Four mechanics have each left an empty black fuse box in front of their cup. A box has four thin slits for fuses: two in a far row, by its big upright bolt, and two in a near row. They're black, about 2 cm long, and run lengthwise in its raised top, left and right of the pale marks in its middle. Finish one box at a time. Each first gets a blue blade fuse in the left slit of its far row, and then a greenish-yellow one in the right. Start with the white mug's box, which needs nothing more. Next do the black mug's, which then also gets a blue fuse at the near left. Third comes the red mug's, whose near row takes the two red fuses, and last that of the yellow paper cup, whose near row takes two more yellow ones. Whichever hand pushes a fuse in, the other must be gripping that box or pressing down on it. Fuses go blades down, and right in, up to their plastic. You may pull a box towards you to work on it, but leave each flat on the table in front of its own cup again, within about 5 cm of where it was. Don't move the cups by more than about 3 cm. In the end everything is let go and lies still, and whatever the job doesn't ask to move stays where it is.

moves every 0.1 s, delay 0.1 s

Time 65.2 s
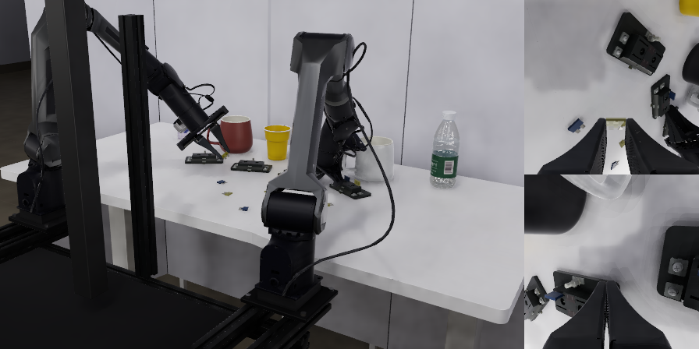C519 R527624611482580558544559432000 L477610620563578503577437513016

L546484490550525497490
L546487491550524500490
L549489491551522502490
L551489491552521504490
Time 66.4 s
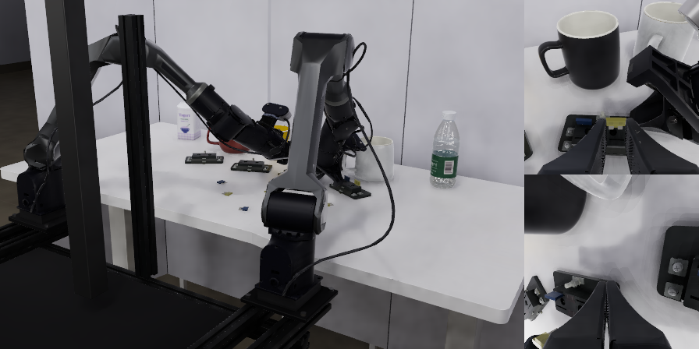C519 R527624611482580558544559432000 L517612612565551556564502423016

L508502504503502494490
L506501504503502494490
L504499503501502496490
L503497502
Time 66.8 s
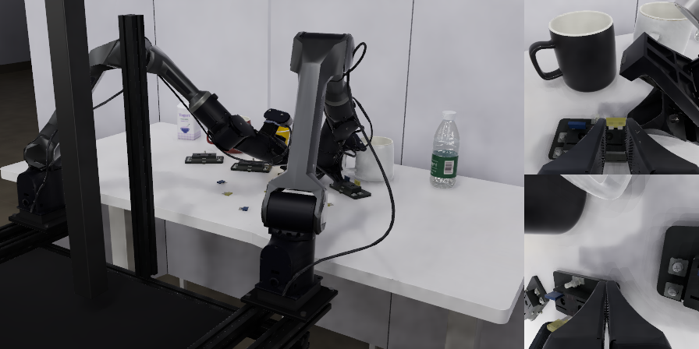C519 R527624611482580558544559432000 L519615612569546556562503422016

L503495501
L503495500
L503496499
L503496499
L503496499
L503495499
L503496499
L502496499
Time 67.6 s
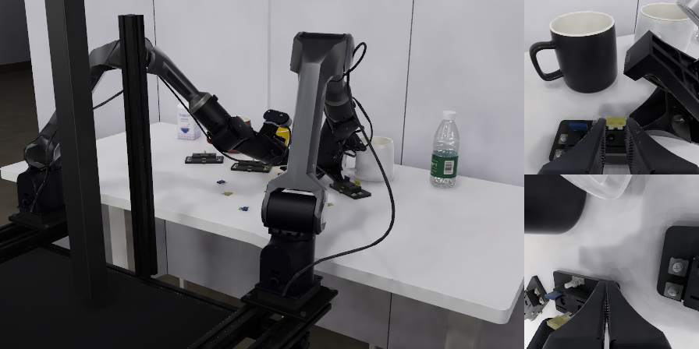C519 R527624611482580558544559432000 L519615613569546556562502422016

L502496500
L502496500
L502496500
L502496499
L502496499
L502501500
L502506501
